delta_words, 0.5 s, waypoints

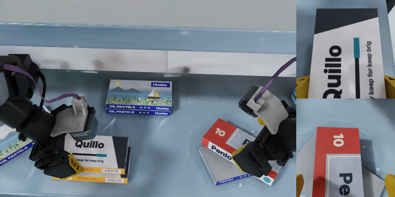R 203 488 368, -44 74 51, 64 -13 75, 92. L -131 513 352, 63 78 -1, -6 3 -100, 71. Camera 558, 0 72 70, 100 0 0

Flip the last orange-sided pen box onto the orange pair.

R left 5 away 1 ccw 1 tipleft 1 open 1 L right 1 down 1 near 3 tipnear 2 ccw 1 close 41
